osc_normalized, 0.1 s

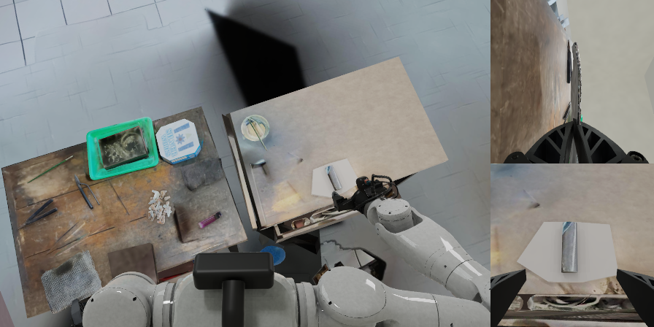R 320 -342 103, 55 21 -81, 35 -94 0, 88. L -2 477 79, 85 49 -21, 18 10 98, 9. Camera 39 -23 1246, 31 1 -95, 0 -100 -1

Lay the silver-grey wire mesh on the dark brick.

[0.000, 0.000, 0.000, 0.000, 0.000, 0.000, -0.99, 0.007, -0.062, -0.009, -0.004, 0.001, -0.029, 1.00]
